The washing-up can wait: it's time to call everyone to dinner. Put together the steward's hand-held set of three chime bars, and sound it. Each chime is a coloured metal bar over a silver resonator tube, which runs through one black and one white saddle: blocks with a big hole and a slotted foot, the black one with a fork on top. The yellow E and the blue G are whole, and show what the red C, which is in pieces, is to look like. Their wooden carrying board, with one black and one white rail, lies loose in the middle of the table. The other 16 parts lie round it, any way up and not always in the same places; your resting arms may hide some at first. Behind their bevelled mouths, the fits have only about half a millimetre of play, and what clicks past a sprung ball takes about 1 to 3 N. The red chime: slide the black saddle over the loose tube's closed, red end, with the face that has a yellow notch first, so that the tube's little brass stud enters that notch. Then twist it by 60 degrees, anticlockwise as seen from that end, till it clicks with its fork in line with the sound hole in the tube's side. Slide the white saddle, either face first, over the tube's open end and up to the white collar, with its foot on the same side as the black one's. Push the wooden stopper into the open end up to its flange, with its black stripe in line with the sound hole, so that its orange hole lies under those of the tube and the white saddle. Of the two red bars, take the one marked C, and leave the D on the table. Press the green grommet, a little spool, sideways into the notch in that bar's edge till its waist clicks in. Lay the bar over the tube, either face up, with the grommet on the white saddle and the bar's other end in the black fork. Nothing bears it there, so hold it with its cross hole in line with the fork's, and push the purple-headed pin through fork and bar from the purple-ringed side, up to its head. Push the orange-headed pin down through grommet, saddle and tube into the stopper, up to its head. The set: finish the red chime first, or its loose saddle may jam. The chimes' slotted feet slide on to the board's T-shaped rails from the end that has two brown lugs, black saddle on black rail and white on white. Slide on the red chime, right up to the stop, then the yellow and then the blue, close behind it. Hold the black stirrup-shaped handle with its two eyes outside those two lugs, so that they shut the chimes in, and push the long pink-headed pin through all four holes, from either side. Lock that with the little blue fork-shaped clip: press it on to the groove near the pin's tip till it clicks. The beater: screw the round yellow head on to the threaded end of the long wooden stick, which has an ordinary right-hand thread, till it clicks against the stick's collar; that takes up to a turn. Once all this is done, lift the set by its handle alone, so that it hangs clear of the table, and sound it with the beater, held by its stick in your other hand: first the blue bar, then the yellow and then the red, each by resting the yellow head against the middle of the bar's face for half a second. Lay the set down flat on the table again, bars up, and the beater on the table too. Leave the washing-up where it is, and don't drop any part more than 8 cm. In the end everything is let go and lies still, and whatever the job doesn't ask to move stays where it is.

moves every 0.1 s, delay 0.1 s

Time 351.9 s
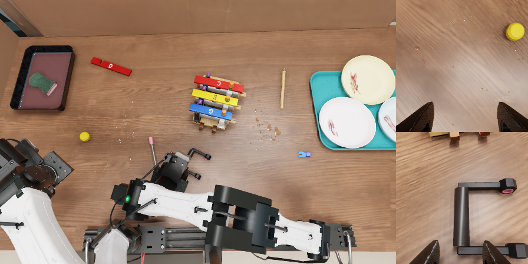C571 R483687288533571562588499453035 L400660280469590530569499573051

R500496502
R500496502
R500496502
R500496502
R500497501
R499497501
R499497501
R499497501
R499497500
R499497500
R499498500
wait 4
R502503505
R504507510
R507513514
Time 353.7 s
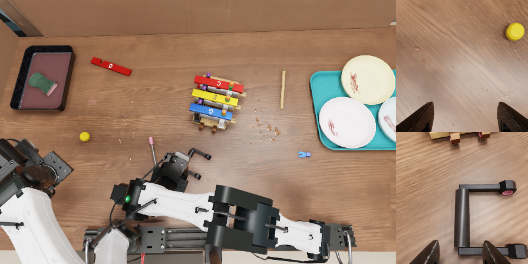C571 R483686288532571562588501453035 L400660280469590530569499573051

R512518516
R517521514498500495500
R515517508498499494500
R513517506498499495500
R512518505499499495500
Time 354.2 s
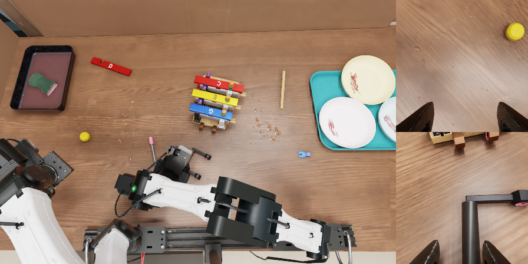C571 R484689294531572562588503452035 L400660280469590530569499573051

R513519506498499495500
R514518507498499495500
R514518505498499495500
R514518504498500495500
R513518504499500495500
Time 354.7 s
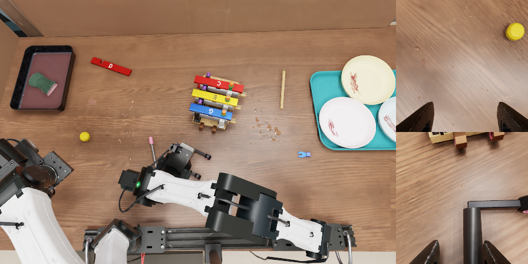C571 R485692296531572562588504453035 L400660280469590530569499573051

R513517504499500495500
R513517502498499494500
R513516500498499494500
R512516500498499495500
R511515499498500495500
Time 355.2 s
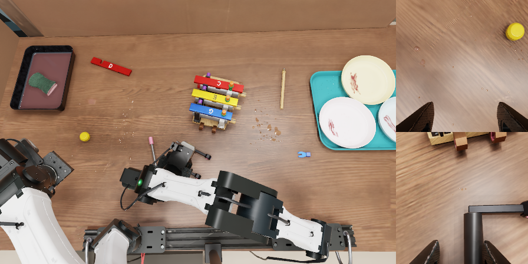C571 R485692297531572563588504453035 L400660280469590530569499573051

R511514499498500495500
R509512500499500496500
R507511499499500497500
R505509499
R502507500
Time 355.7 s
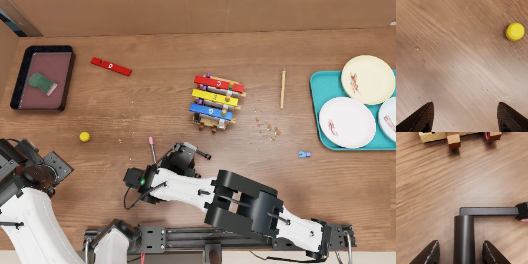C571 R488694297532572562588501453035 L400660280469590530569499573051

R502506500
R501504500
hold
hold
hold
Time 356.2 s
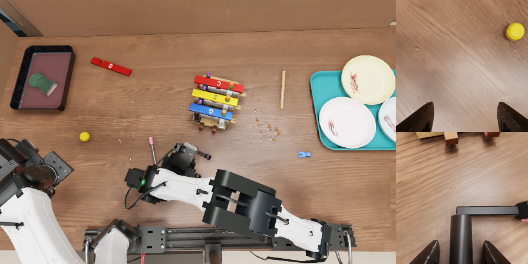C571 R488696297533571562588500453035 L400660280469590530569499573051

hold
R500500500500500500465
R500500500500500500465
R500500500500500500485
R500500500500500500485
R500500500500500500485
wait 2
R500494500 L507502505498502499495
R500489501 L514504510496504498495
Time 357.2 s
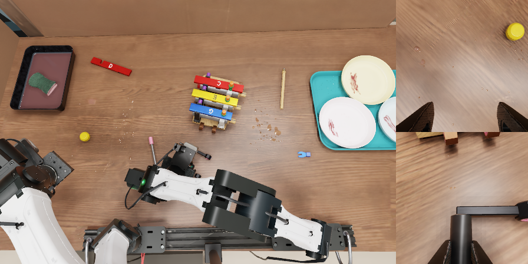C571 R488696297533571562588500453017 L400661280469590530569499572050

R501484500 L524507517493506496500
R503478499 L528507522492506496500
R504474499 L526504524492505497500
R508471496501500503490 L525504524492504497500
R513469494501500504490 L526504525492504497500
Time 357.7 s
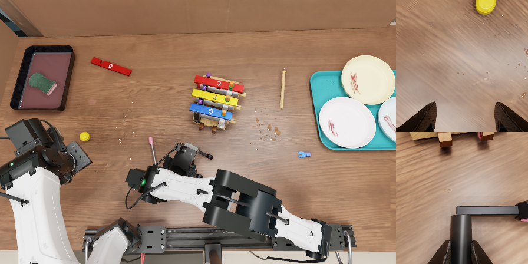C571 R490695297535571561588497453017 L413665287481596522578501562047

R516470492501500504490 L528505526492505496500
R510475494501500504490 L520503519495503498500
R512478492501500505490 L520503519495503497500
R517479490501500505490 L525503521493504496500
R521478488501500505490 L531506527492506495500
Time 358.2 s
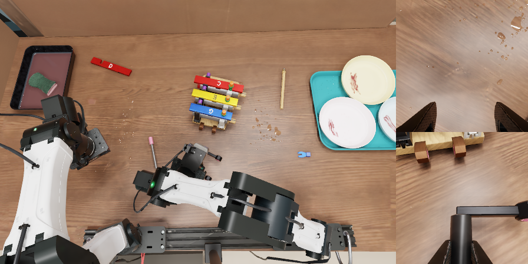C571 R498690294536571561588495453017 L424668295489599511585503553047

R513479491502500506490 L524505521494504496500
R508482493501500506490 L525504521494504496500
R506485494501500505490 L528504523493505495500
R507485494501500505490 L534507528492507494500
R503485495501500505490 L526506521495505495500
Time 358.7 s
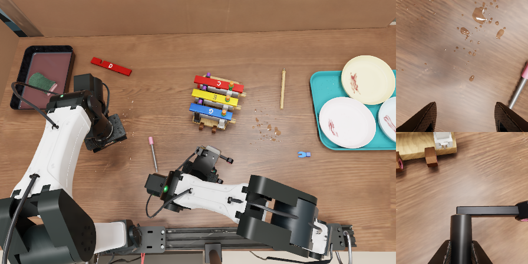C571 R506687292537571561588495453017 L435671304494600499590505543047

R499486496501500506490 L527507520495505494500
R496487497502500506490 L530506521493505494500
R496488497501500505490 L534509525492507493500
R495488497501500505490 L527508519494505494500
R495488497501500506490 L521509514496503495500
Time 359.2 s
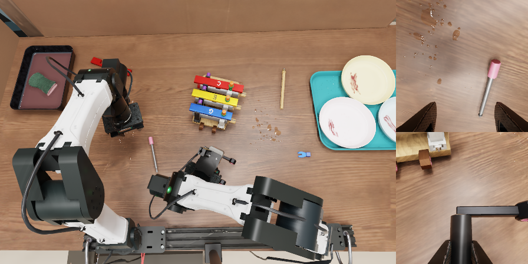C571 R507686291536571561588495453017 L446675312501599488594503533047

R495490497501500505490 L518510511497503496500
R497495497501500503490 L517512509497503497500
R498500497 L515512507497503497500
R499501498 L513509507498502497500
L510506507
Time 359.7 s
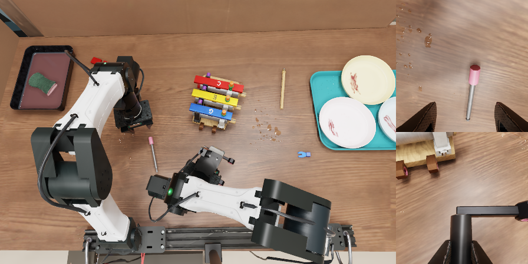C571 R506683291533571562588500453017 L452680315504598483596501529047

L508506505
L506507504
L506509502
L506511501
L506511499
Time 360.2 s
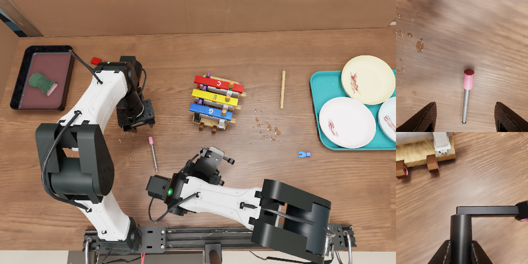C571 R506683291533571562588501453017 L453681317505598483596500528047

L505511496
L504510494497500499500
L504509494497500499500
L504509494497500499500
L504509494497500499500
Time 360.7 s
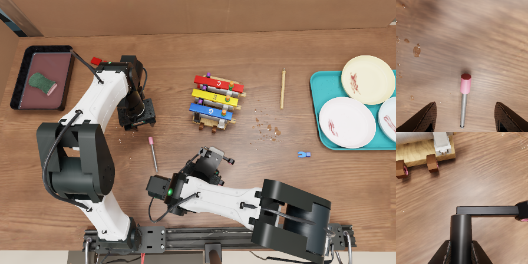C571 R506683291533571562588501453017 L454682318505599484596500528047

L503508494497500500500
L502505496
L501502498
hold
hold
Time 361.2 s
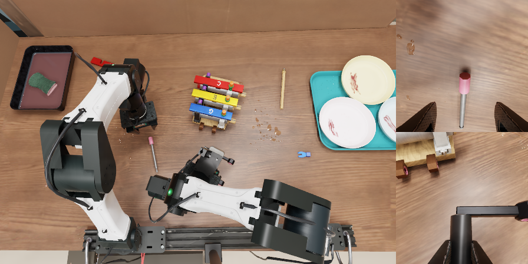C571 R506683291533571562588501453017 L454684316505598481596500527047

hold
hold
L500505499500501500500
L500510498500502500500
L501517495499503500500
L501521494498504500500
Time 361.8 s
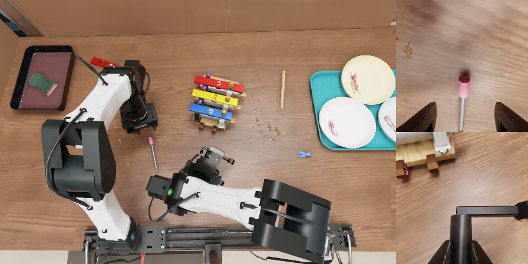C571 R506683291533571562588501453017 L455686316505598482596500528047

L500520494498505500500
L500517495498504500500
L500513496499504500500
L500510497500503500500
L499509497500503500500
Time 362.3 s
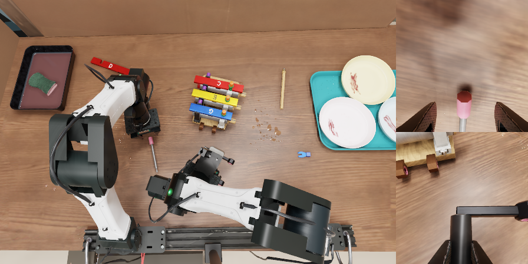C571 R506683291533571562588501453017 L455694314505598481597500526047

L499507498
L499508498
L499508498
L499507497
L499504498
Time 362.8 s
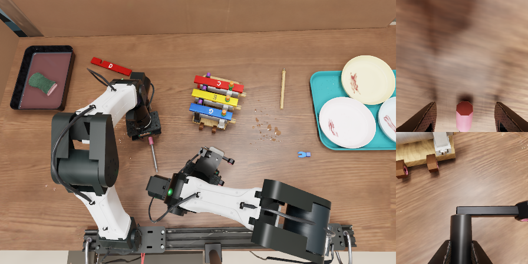C571 R506683291533571562588501453017 L455697313505598481597500526047

hold
hold
hold
L499501500499503501460
L499501500499502501460
L498501500500502501475
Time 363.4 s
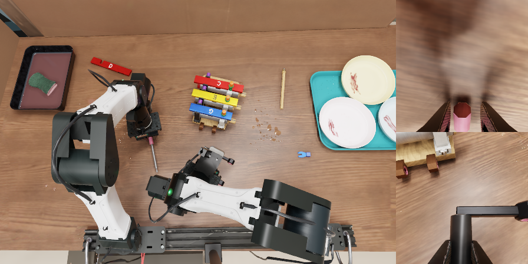C571 R506683291533571562588501453017 L456697313506598481597499525018

L497501500500501501488
L497501500500501501488
L497501500500501502488
L497501500
L497501500
R499500501500497500490 L497495499500499501490
R498500502500494500490 L498488499500498501490
R498500503500487499490 L498481502501495499490
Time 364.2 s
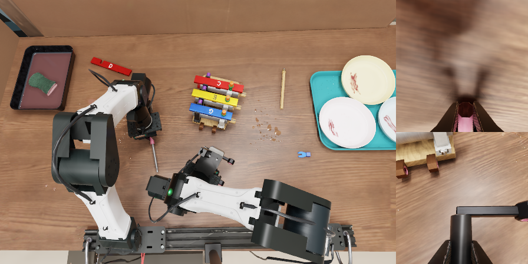C571 R505684291532571562588501453017 L456697313506598481597499524012

R500499504500481498490 L497473506504492497490
R500493505500476498490 L500473515509486493490
R499488507501474497490 L501473523514481490490
R500489507501472495490 L503475526517477486490
R502492507501471493490 L505479521516476484490
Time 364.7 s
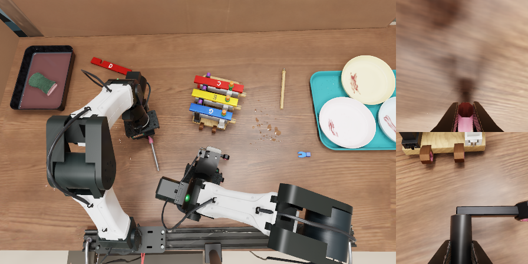C571 R502686292513572568597506476017 L455694315511598485594494533012

R503495507500471493490 L507482516513476483490
R503495507500471493490 L508482516512476482490
R502496506500471493490 L508481517513476482490
R501497505500470493490 L508480516513475481490
R499497505500470494490 L508479516513475481490
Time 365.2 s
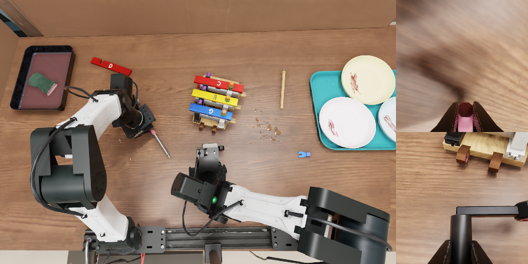C571 R500686294489571570599505510017 L457694322529595508580471553012

R498498504500469495490 L507480515511476481490
R497498503500469496490 L506480515511476481490
R496498502500468497490 L506480515511476480490
R494497501500468498490 L506479514511476480490
R493497500501467498490 L505479514510477479490
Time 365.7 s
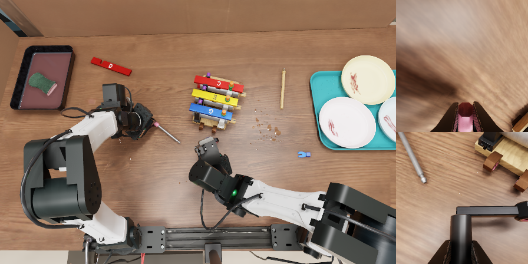C571 R500687296469572562590502543017 L458694328539585535556448565012

R492496499501467499490 L507481513509478480490
R491496498501467500490 L508484512509479480490
R490494498501467502490 L510492507506483483490
R490494498501466502490 L511500503503487486490
R490495497501466502490 L512505500500492489490
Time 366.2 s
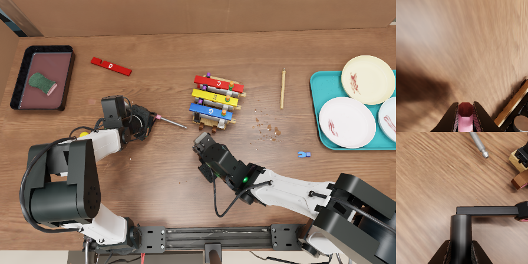C571 R498688298451574547570500572017 L460693334541571558528430566012

R489495497501466503490 L511510497498496492490
R487496499501467503490 L507506497498497495490
R485494502502468505490 L505499500499499496490
R486496505502475506490 L504497500499499497490
R489498505502481506490 L503497500
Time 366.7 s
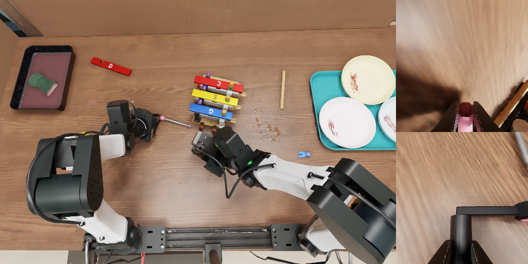C571 R497691298440575526542502591017 L462696333542568560521429567012

R492499504502487505490 L503497500
R493497506502490505490 L503497500
R492493507503493506490 L503497500
R492492509503495506490 L503497500
R493494509503496506490 L502497500
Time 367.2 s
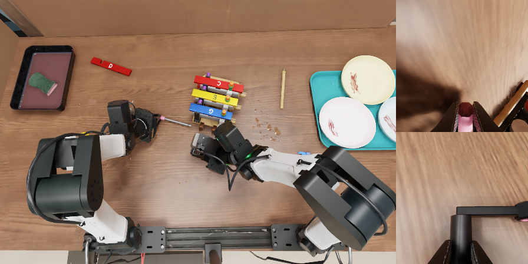C571 R497695298437575518530502595017 L462696333542568559519429568012

R495496510502497505490 L501498500
R496496509501498504490 L501498500
R497495508501498504490 L501498500
R497495506500499504490 L501498500
R497495506500499504490
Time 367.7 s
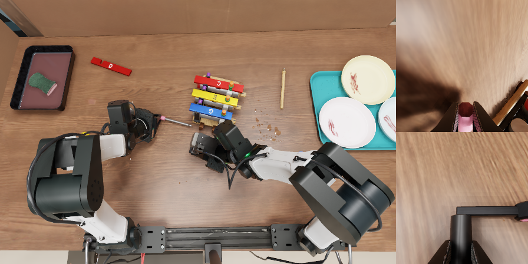C571 R496695299435574518528501596017 L463696333543568559519429568012

R498495506500499503490
R498495505500499503490
R498495504500499503490
R498495503
R497496503
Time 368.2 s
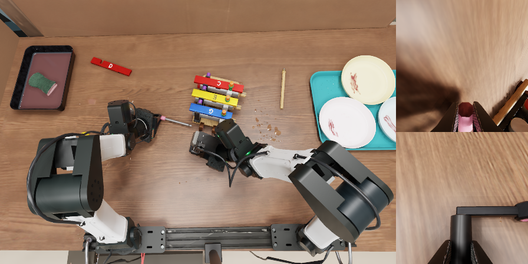C571 R496695300434573517528503596017 L463696333543568559519429568012

R497496502
R498497501 L500498501
R499498501
R499498501 L500498501
L499498501
